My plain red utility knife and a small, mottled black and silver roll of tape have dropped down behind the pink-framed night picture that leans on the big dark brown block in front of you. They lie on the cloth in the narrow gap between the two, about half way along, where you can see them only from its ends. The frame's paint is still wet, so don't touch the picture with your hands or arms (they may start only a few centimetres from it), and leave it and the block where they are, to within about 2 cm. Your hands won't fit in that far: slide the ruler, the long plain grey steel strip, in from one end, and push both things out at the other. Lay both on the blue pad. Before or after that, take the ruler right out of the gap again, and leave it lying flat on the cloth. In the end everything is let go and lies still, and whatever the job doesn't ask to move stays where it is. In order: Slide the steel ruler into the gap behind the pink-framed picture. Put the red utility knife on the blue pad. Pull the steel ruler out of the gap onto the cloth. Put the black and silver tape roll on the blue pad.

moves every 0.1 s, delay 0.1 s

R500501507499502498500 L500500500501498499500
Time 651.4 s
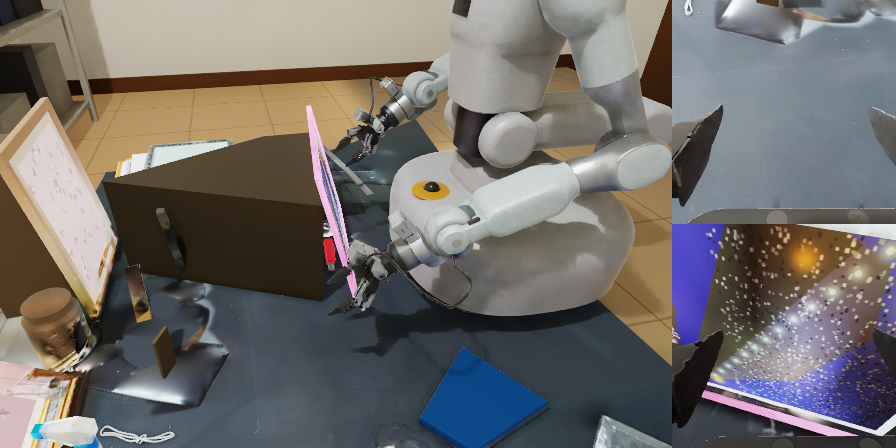C532 R494631543424557470463501593092e629555601 L488664432419559495493500600093e631583445

R501503514499504497500 L501501499503497498500
R501505525498507495500 L500500499506494496500e498500494
R503507532497510493500 L501500496507492494500e496501493
R501506536498511493495e503494502 L499497499507492494500
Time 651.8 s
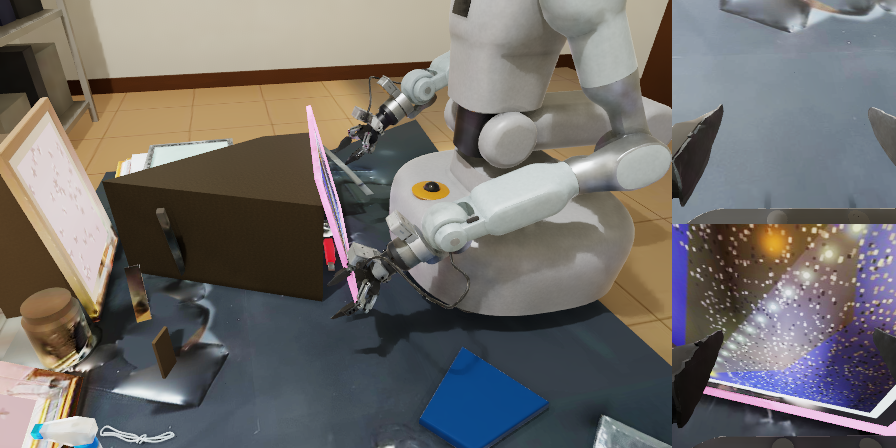C532 R495633550426561473471506595092e630554600 L489665431423564493486494599093e631583445

R502506535497511493495e501495505 L499498499508491494500
R501506535497510493493 L499498498508490494500e492504498
R502507536498510492500 L499498495508490494500e492503492
R501506536498510493495 L499498498508492494500
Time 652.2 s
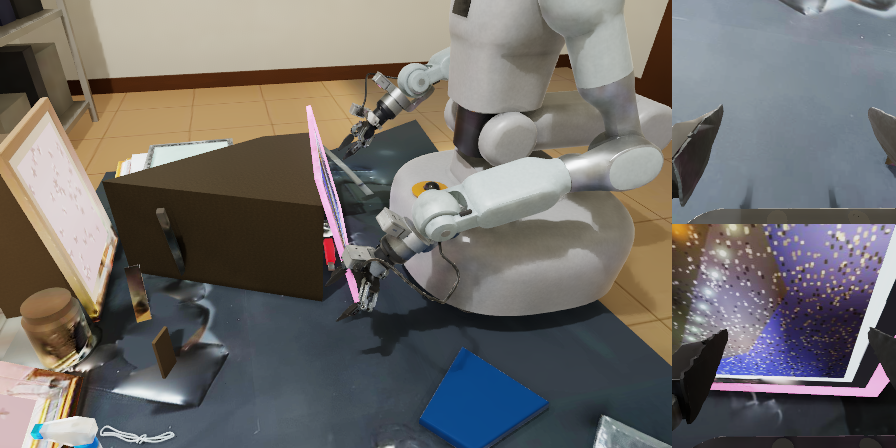C532 R496636564430569481487513598087e631552601 L490666431432572491471485595093e628585446

R500505536497510493500e496498508 L499498498508491494500
R500506537497511493500e493497513 L499498497508490494500e488505502
R501506537499510493500 L499499496508490493500e488505496
R502507536498510493495 L500499496507491493500
